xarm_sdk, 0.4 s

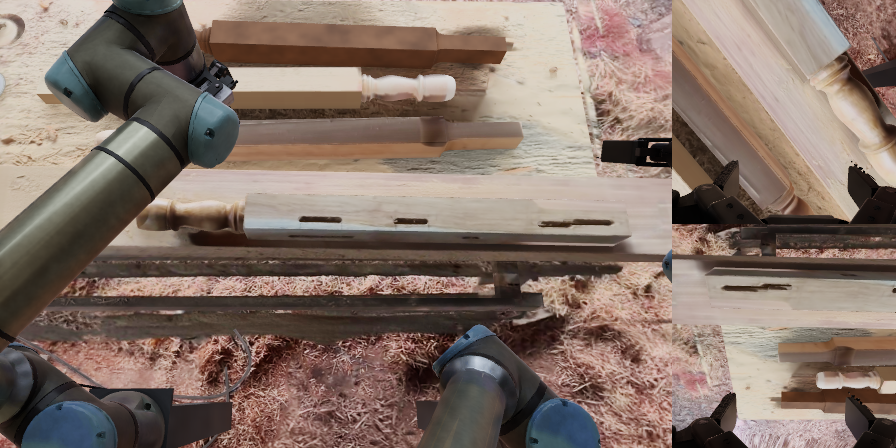R 377 -438 426, 49 0 -87, 1 100 0, 87. L 514 197 259, -1 -1 -100, -78 63 0, 88. Camera 65 -20 1008, 33 -1 -94, -1 -100 1
right.set_servo_cartesian([377.3, -438.1, 425.9, 179.7, 29.2, 179.5])
right.set_gripper_position(848)
left.set_servo_cartesian([514.5, 196.5, 259.3, 179.8, -0.7, -128.9])
left.set_gripper_position(850)

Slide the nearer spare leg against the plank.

left.set_servo_cartesian([526.3, 176.7, 244.7, 177.5, -2.0, -124.6])
